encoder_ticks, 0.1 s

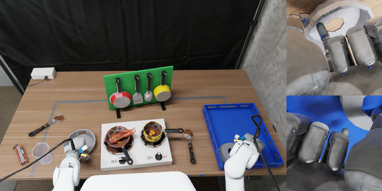R joints -74 -9 17 -126 -91 -34 60, 391 -488 56, 1 0 -100, -35 94 0, 47, tips -67 -134 234, -64 -194 235, -30 -144 134, -9 -147 130, 10 -154 122. L joints 75 61 29 -137 57 56 -26, 408 264 32, 7 5 -100, 89 45 9, 16, tips -58 155 222, -57 178 222, -30 153 127, -9 155 124, 10 161 115. Camera -88 3 1013, 66 -3 -75, -4 -100 0
1208,1944,2238,614,1013,1657,2732,47,-67,-134,234,-64,-194,235,-30,-144,134,-9,-147,130,10,-154,122,2897,2737,2379,486,2699,2687,1755,16,-58,155,222,-57,178,222,-30,153,127,-9,155,124,10,161,115

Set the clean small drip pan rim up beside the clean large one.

1209,1952,2236,642,1027,1659,2697,46,-67,-134,234,-64,-194,235,-30,-144,134,-9,-147,130,10,-154,122,2897,2737,2379,486,2699,2687,1755,18,-57,156,221,-57,178,222,-30,153,127,-9,155,124,10,161,115
